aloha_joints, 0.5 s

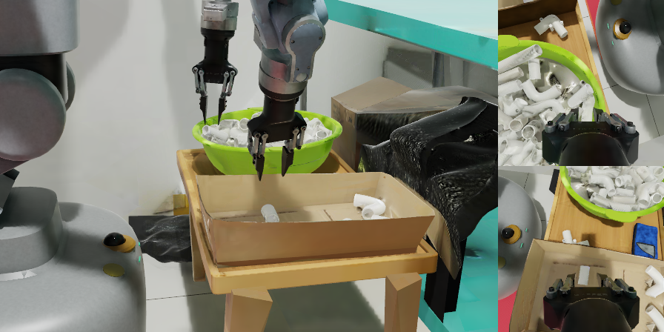R joints 48 56 -123 100 56 -3 -19, 402 -128 103, 0 38 -92, 99 14 6, 40. L joints -56 -62 126 -110 -53 21 25, 339 185 116, -9 -5 -100, -96 28 7, 28. Camera 186 -1129 477, 16 93 -33, 98 -17 0
[-0.976, -1.074, 2.197, -1.913, -0.925, 0.367, 0.444, 0.27, 0.830, 0.973, -2.150, 1.741, 0.983, -0.052, -0.326, 0.39]

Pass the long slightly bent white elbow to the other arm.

[-0.939, -1.083, 2.198, -1.898, -0.924, 0.367, 0.424, 0.27, 0.926, 1.138, -2.056, 1.846, 0.998, -0.276, -0.398, 0.39]
